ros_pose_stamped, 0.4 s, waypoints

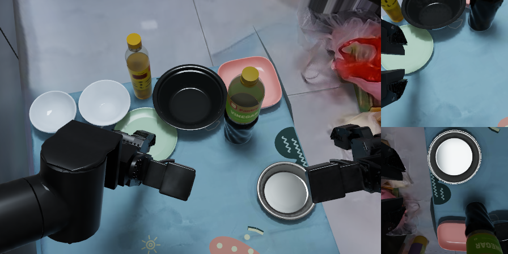R 413 -297 132, 47 -2 -88, 88 1 47, 28. L 504 54 85, 33 -21 -92, -78 48 -39, 23. Camera 167 39 921, 41 -9 -91, -22 -97 0
right_pose: {position: {x: 0.4134, y: -0.2969, z: 0.1318}, orientation: {x: 0.685, y: 0.687, z: 0.164, w: 0.176}}
right_gripper: {position: 0.0278}
left_pose: {position: {x: 0.5039, y: 0.0538, z: 0.0854}, orientation: {x: -0.476, y: 0.857, z: -0.177, w: 0.093}}
left_gripper: {position: 0.0232}

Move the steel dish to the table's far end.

right_pose: {position: {x: 0.4136, y: -0.3043, z: 0.1318}, orientation: {x: 0.686, y: 0.687, z: 0.164, w: 0.177}}
right_gripper: {position: 0.0280}
left_pose: {position: {x: 0.4746, y: 0.0109, z: 0.0827}, orientation: {x: -0.413, y: 0.889, z: -0.181, w: 0.081}}
left_gripper: {position: 0.0285}
